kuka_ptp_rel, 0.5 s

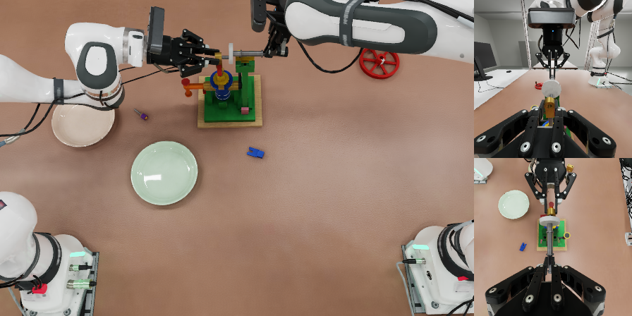R joints 28 15 12 -104 11 128 -56, 488 -68 266, 0 26 -96, 100 0 1, 12. L joints 47 79 -81 -131 6 172 84, 491 76 243, -1 -97 -25, -100 1 1, 25. Camera -66 13 1039, 33 1 -94, -2 -100 -2

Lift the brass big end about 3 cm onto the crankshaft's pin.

R: PTP_REL {A1 -0.74, A2 -1.00, A3 -0.13, A4 -1.06, A5 0.01, A6 -0.32, A7 -1.02}
R: GRIP(0.2)
L: GRIP(0.0)
